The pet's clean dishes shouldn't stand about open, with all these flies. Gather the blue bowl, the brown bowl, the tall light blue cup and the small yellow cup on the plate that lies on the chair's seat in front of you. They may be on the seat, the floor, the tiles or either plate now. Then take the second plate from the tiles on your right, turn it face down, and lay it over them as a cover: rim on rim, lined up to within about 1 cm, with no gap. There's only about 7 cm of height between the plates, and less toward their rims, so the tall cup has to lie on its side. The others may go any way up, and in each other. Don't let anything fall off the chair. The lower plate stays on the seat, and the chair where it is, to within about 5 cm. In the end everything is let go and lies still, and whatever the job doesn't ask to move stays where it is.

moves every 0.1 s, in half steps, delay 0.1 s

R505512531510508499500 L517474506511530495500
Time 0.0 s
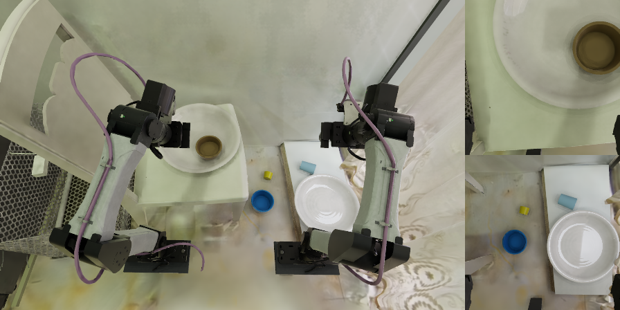C560 R578657357498588548600502500090 L455658357498589546600502500090

R510522559519516496500 L535448512523562490500
R501564570514518497500 L520408516538568486500
R486592571510516499500 L498374518552560483500
R479616566506514503500 L478368518554544486500
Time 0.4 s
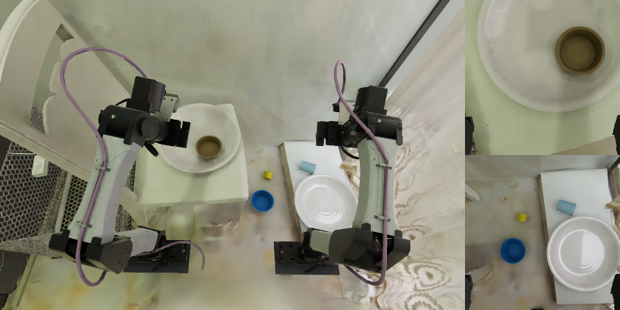C560 R577665363500587549600502496090 L456652359513584552598498480090

R477624568504514502500 L474380515549536489500
R476628572502514502494 L476412516537524494500
R474630574502514502494 L478434514526514497500
R475632570502514502494 L493462511516512500500
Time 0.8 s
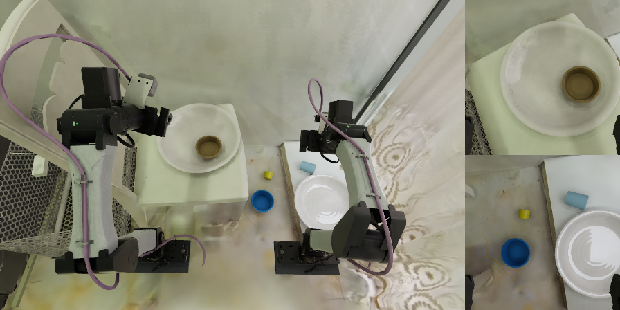C560 R572688370500590544600503493086 L449635362523570568595499470090

R475634566500514502500 L501478508510508499500
R473634564498514502500 L506486505506508499500
R473636562498514504500 L504486502506504499500
R472640555496514504500 L502486502506504499500
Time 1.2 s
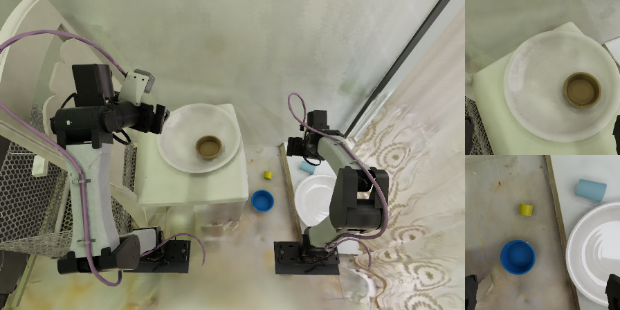C560 R567713378500593537599504488083 L448633363525568569594499467090

R473642549494514501500 L502486502506502499500
R473644545490512501494 L502488502
R471644543490512501494 L502490502
R473638547490512501495 L500494502
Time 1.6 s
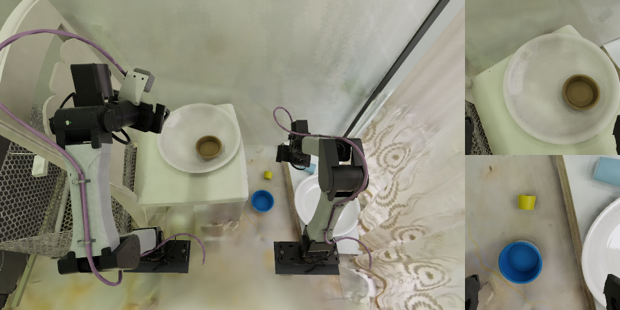C560 R563739382500596527599504484079 L448632363526566570594499466090

R472634551490512499500 L500496500
R473636549488512499500
R473640541486512499500
R474640533484512498495
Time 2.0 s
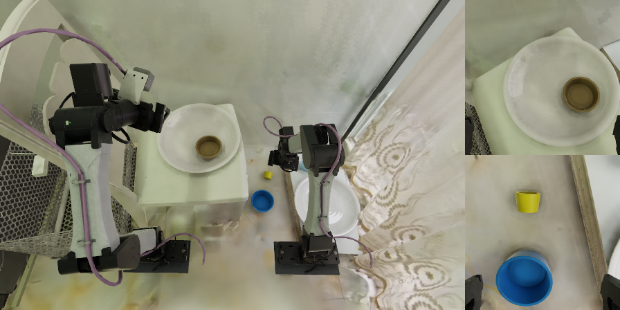C560 R558764389500598519598503479076 L448632363526566571594500466090

R475640530484510498495
R477624528486508499500
R479610524488508497500
R486582515490506497500
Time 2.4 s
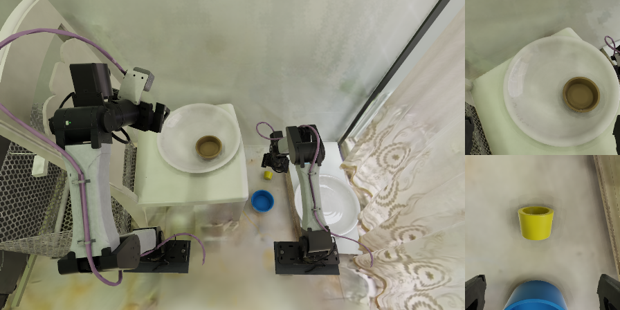C560 R554786397500599514597503476072 L448632363526566571594500466090

R489564509490504497500
R495538493490502497500
R497524486490502497500
R500514478490502497500
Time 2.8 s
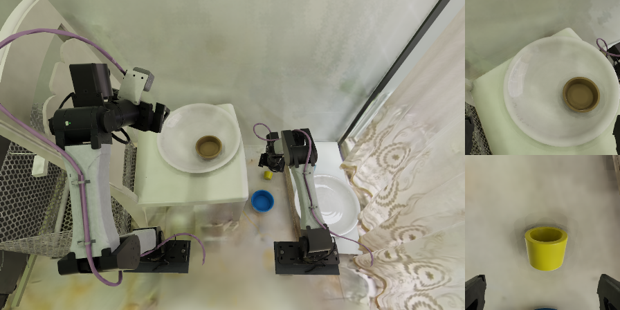C560 R552794401500599514597503475072 L448632363526565571594500466090

R500514478490502497500
R498514480492502497500
R498514480492502497500
R500512482492500497500
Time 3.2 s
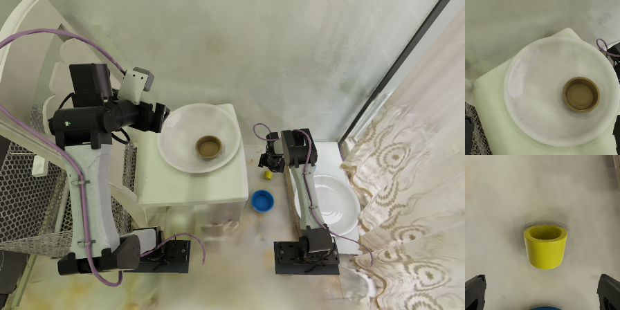C560 R552794401500599513597503474072 L448632363526565571594500466090

R501510486494500497500
R503504492
hold
hold
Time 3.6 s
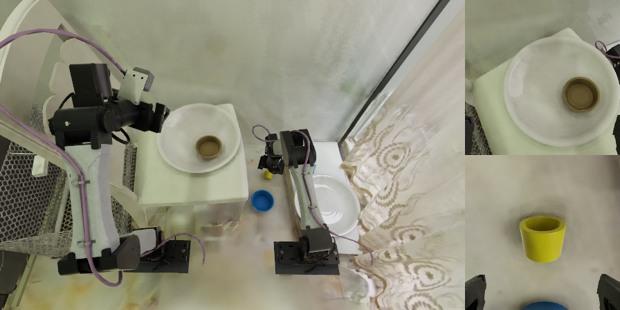C560 R552796398501599510597501474072 L448632363526565571594500466090

hold
hold
R500524502
R498548504502502500500
R498572500
